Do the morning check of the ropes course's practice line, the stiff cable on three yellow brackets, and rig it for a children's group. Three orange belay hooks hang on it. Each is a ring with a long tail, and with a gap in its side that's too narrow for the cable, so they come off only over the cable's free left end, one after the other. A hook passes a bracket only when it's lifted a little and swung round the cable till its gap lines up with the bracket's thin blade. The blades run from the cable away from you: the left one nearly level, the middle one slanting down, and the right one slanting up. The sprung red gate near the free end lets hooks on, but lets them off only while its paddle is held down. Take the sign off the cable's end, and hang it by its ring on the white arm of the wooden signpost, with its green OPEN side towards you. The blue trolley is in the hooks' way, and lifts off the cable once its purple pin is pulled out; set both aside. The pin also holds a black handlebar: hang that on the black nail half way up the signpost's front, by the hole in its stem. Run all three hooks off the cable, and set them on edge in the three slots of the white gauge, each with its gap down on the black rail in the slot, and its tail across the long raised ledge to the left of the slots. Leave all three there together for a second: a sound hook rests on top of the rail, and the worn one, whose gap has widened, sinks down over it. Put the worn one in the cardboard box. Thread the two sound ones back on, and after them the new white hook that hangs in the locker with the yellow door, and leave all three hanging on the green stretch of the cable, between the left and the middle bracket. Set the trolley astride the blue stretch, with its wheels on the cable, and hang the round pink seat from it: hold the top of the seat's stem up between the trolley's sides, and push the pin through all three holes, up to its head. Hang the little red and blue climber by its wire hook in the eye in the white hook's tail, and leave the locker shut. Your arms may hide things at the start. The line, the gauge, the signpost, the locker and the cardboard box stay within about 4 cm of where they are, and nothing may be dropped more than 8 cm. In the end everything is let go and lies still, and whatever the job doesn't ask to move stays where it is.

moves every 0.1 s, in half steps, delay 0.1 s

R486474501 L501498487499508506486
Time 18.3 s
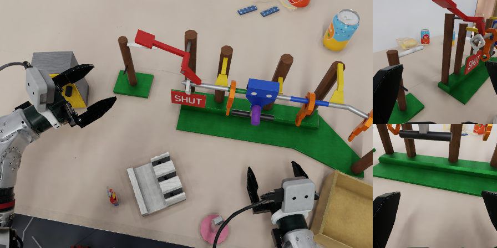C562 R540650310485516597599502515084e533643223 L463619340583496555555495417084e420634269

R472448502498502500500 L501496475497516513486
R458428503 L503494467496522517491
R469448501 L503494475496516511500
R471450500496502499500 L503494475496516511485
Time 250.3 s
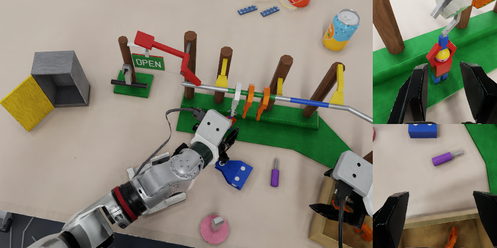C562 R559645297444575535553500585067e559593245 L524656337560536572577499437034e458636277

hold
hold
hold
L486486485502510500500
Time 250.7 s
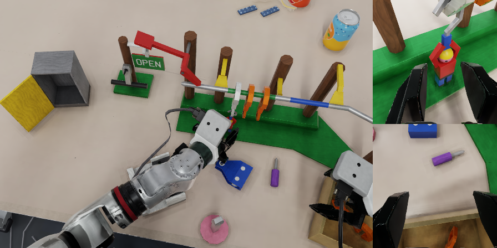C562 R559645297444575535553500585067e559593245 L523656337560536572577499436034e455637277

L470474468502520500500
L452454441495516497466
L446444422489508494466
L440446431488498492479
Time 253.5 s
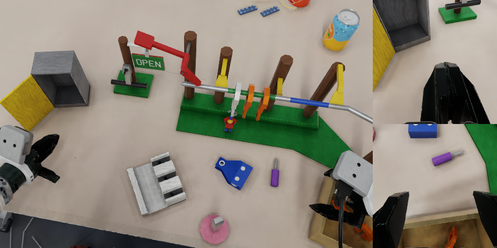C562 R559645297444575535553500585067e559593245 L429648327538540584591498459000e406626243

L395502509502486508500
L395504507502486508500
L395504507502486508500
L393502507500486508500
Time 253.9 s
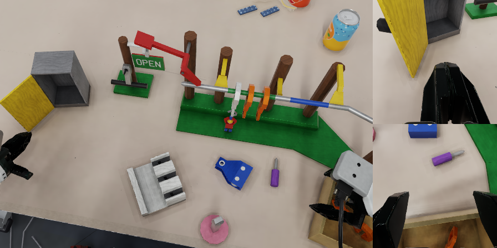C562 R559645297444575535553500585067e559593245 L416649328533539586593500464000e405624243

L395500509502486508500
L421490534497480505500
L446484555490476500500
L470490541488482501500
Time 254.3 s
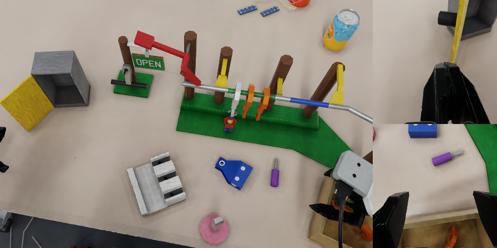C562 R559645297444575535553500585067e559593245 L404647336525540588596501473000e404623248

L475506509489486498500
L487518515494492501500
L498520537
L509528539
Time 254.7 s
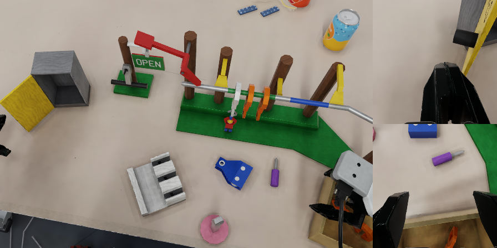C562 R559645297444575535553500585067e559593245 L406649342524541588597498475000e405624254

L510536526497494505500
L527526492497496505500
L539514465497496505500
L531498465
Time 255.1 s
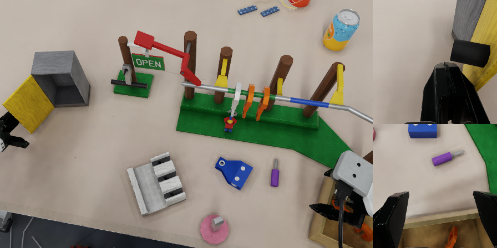C562 R559645297444575535553500585067e559593245 L412655341522544587597499476000e407627256

L540486477
L549488481
L539496481
L543498493
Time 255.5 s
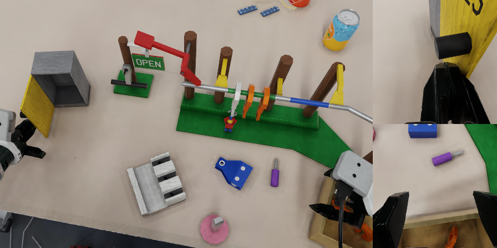C562 R559645297444575535553500585067e559593245 L421653338522543588597499476000e408629252

L552502503
L542502503
L540502516e508502525
L536504525
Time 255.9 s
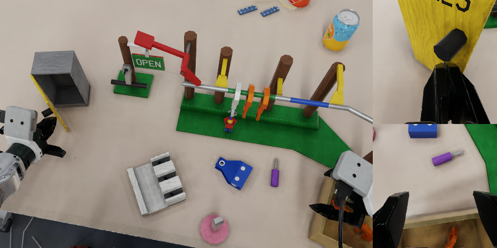C562 R559645297444575535553500585067e559593245 L430652339522543588597500476000e410631255

L532504526
L513512524
L506512525496496501500
L502510528
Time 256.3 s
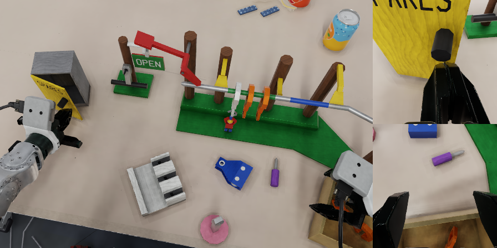C562 R559645297444575535553500585067e559593245 L438651345524542588597498475000e413632261

L499510525498494502500
L494510520499494504500
L490508512499496504500
L486506511499496504500
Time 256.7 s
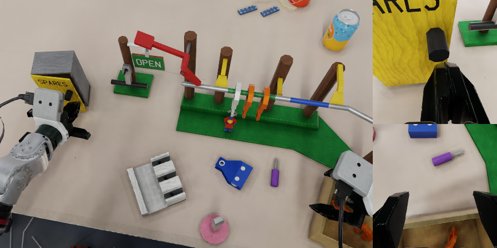C562 R559645297444575535553500585067e559593245 L440653349523543587597498476000e415632265

L488502513
L489502517
L489502517
L489502515
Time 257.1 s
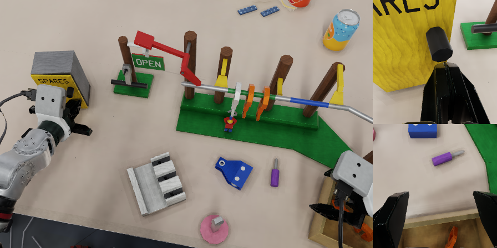C562 R559645297444575535553500585067e559593245 L441653351522543587597498476000e416632267

L486502509
L487502505
L484500503
L486498503
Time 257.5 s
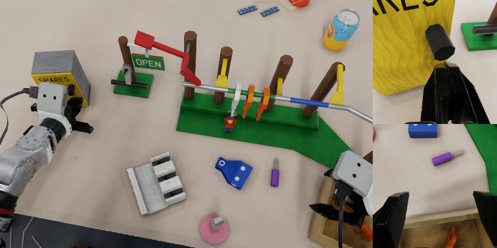C562 R559645297444575535553500585067e559593245 L441653352523543587597498476000e417632268

L486498503
L486498503
L486496503
L488496503
L490498502
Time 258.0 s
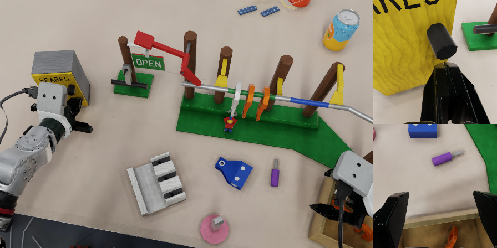C562 R559645297444575535553500585067e559593245 L440653352522543587597499476000e416632268

L492498502
L496500499
L498500498
hold
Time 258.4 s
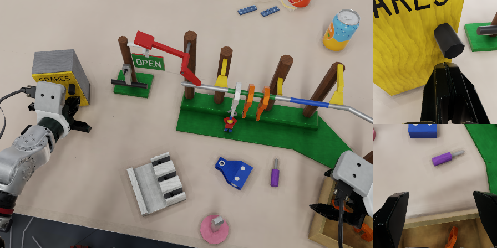C562 R559645297444575535553500585067e559593245 L439653352521543588597499477000e416632268

hold
hold
R473510508 L499494488
R446520516 L497490476
R434526517 L498488472
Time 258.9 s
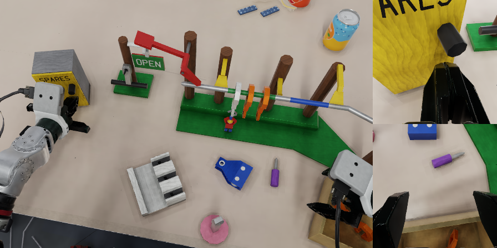C562 R555646298444575535553500585067e559593245 L437652351520543588597501478000e415632266

R432528517 L501486469
R432528519 L502486471
R432526519 L502486471
R455516512 L502492481
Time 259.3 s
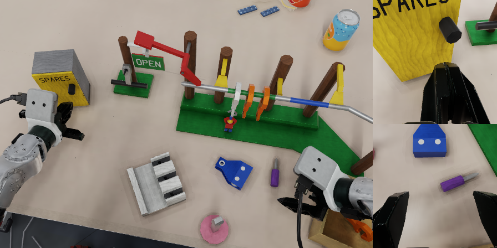C562 R543652301444575535553501585067e559593246 L437649345520542588597501477000e413631262

R465512510 L504496489
R468510511 L503502495
R464510512 L503506497
R470508511 L502506498
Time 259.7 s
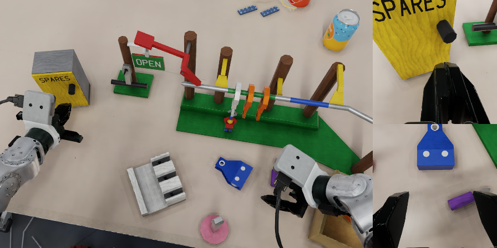C562 R539654303444576534553501585067e558593248 L437648345520542589597501477000e412631261

R475504508 L502506498
R477502507 L502506498
R477502507 L502504498
R477502509
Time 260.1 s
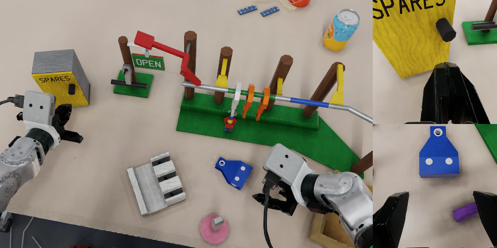C562 R535655304445576534553501585067e558594250 L437649345521543588597500477000e412631261

R479502509
R483500508
R487498505
R491496504
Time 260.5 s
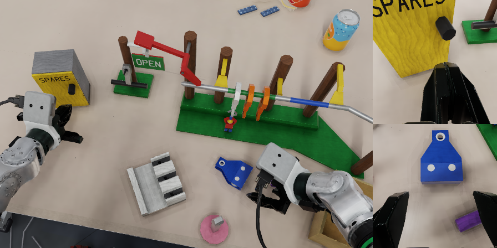C562 R533656304445576534553501584067e558594251 L437649345521543588597500477000e412631261

R493496504
R493494504
R493494504
R495496503
R497498503
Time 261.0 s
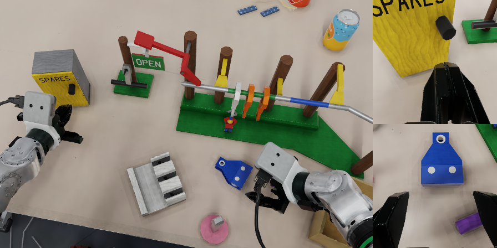C562 R533656305445576534553501585067e558594251 L437649345521543588597500477000e412631261

hold
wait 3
R492512508
R485524514
R483530514
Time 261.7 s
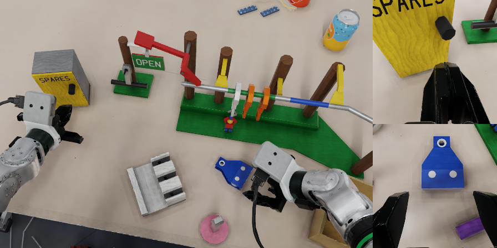C562 R530657306444576533552501585067e557595252 L437649344521543588597500477000e412631261

R490526512
R494516510
R496514509
R497514507
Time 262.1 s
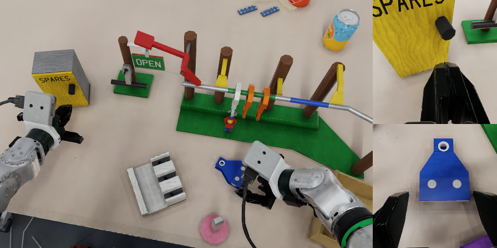C562 R528661308444576534552501585067e556598256 L437649344521543588597500477000e412631261

R495514507
R495514507
R495514505
R497512505
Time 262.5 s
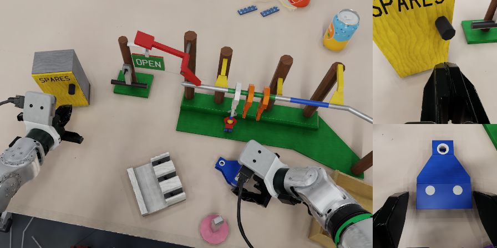C562 R527663309444576534552501585067e555599257 L437649344521543588597500477000e412631261

R500508502
R502504502
R504502499
hold
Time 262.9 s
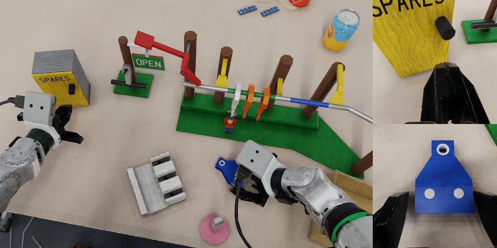C562 R526664309444576534553501585067e555600258 L437649344521543588597500477000e412631261

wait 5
R502502500498500500476 L513494495508510510514
R502500500498500500476 L528488488515518521506
R502470500500498498486 L540482485523524530500
R500440500501494496492 L544478484526526533500
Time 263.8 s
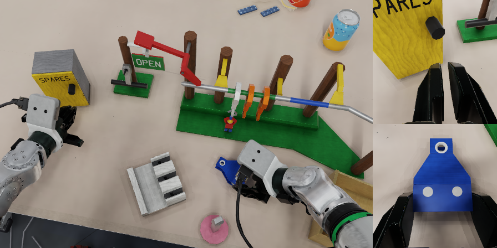C562 R527663309445576534553501585052e555599257 L441648343524540589595509470004e411630260

R498448500502494498492 L529486492517518523500
R498460502506486489492 L528486490517520523506
R505460505509478477490 L532486487520522526506
R514454509514472468490 L539480483525526531505
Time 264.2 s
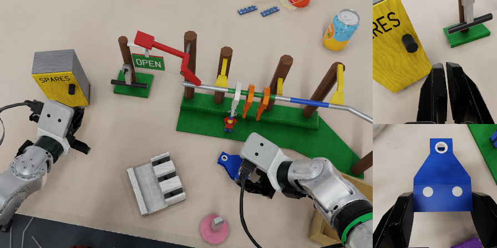C562 R528653310447578534547494588052e555594256 L446645341530534589588526461006e410629259

R517464504513470466490 L544480484525528531500
R517472504511470467490 L543480482526528533500
R518472506513470466490 L543482482526528533500
R518470508513472466490 L545480482526528533506
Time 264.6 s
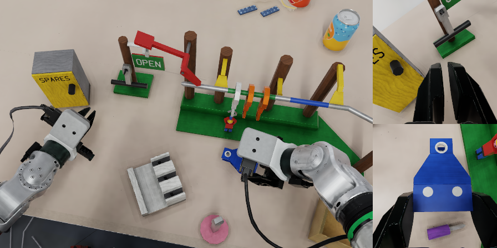C562 R531646312458585531527479594052e555589255 L454642337539527588573550452009e408626260

R518470508515470466490 L543480482525528531506
R519468510515470466490 L543478482527528531506
R519468510515470466490 L543480482528528533500
R519468510515470466490 L545480482528528533500
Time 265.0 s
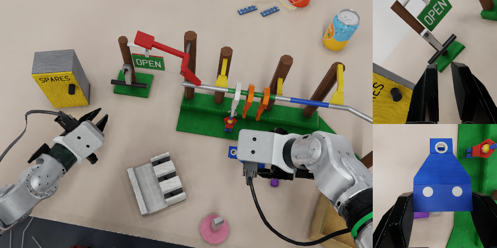C562 R533641313468589532508469595052e554586255 L460639335548523585557566451015e407623262

R519468510513470466490 L545482480526528533500
R519468510513470466490 L543484480526528533500
R519466510515470466490 L543484480526526533500
R521466512515472466490 L543484480526526533506
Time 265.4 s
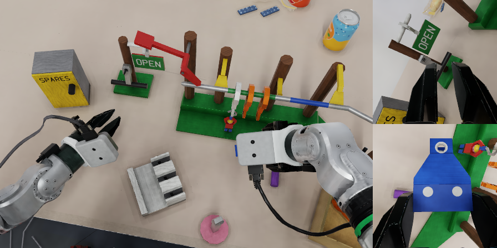C562 R536636315479591535485462591052e554583254 L468635332557520579535581454015e407620265

R519466512515472466490 L541486481524526534506
R517466513515470466490 L537488482524526534506
R519464512515470466490 L537488482526526533500
R521464512515470466490 L539488481526526533500
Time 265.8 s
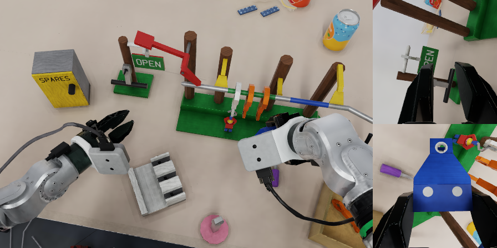C562 R538630317489591540462459583052e553581253 L475632329566521573513592462023e407618268

R521464514515472466490 L541486481526526533500
R521464514517472464490 L526492488517518523500
R521464514517472464490 L509500496509508512500
R521464514517472466490e503500493 L500502500503502505500
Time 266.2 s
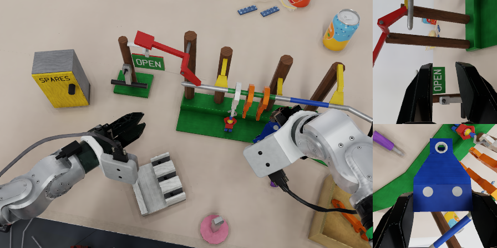C562 R541624318499588547441462571052e553580252 L481630326571522566497596471023e408616271

R519464514515472466490e503502495 L497500505
R520458516517472466490 L497500505
R518456517517472466490 L497500505
R520458516517472466490 L498500502
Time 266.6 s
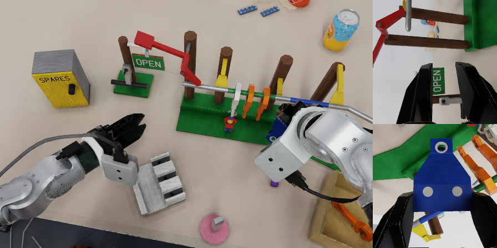C562 R544618320508583555421471554052e554579250 L480631326571523567496596472023e408616271

R518458517517472466490
R520458516517472466490
R519458514517472466490
R519458514517472466490
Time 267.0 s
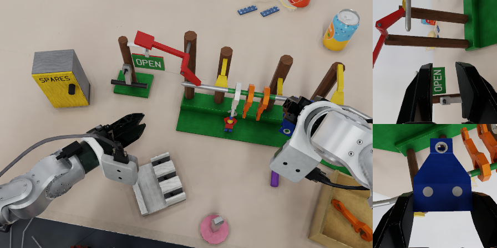C562 R547612322512576564409483537052e554578249 L480631326571523567495596472023e408616271

R519458514517472466490
R520458516517472466490
R520458516517472466490
R515470511513482477490
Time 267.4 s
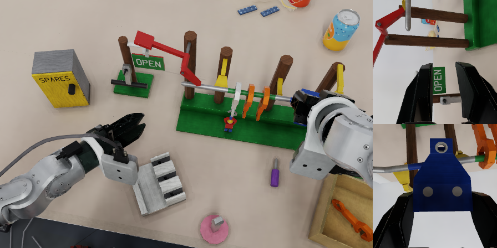C562 R549607323513569571402496521052e554577248 L480631326571523567495596472023e408616271

R510480508508494488490
R503488505505500495490
R501490516
R503490524
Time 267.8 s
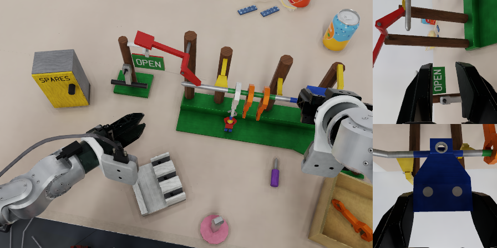C562 R550606324514567573402500519052e554577248 L480631326571523567495596472023e408616271

R506492527
R508494519
R508494517
R508494519
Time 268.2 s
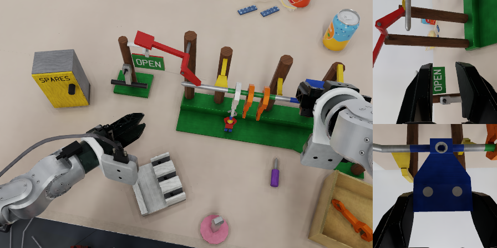C562 R550606327514567573402500518052e553577250 L480631326571523567495596472023e408616271

R509496521
R509496521
R508496517
R506496511
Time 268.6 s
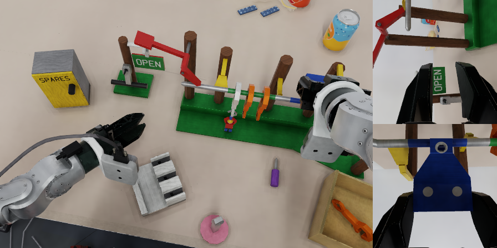C562 R551606330514566574402500518052e552577252 L480631326571523567495596472023e408616271

R505496505
R503496503
R503494505
R501496506
R503494503
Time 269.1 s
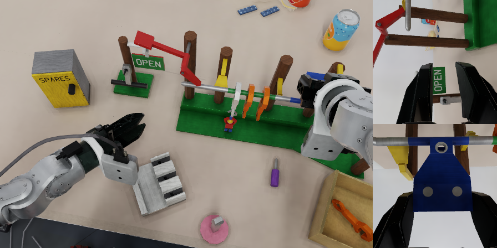C562 R551606330515566574402501519052e552577252 L480631326571523567495596472023e408616271

R500496502
R500496502
R500496502
hold
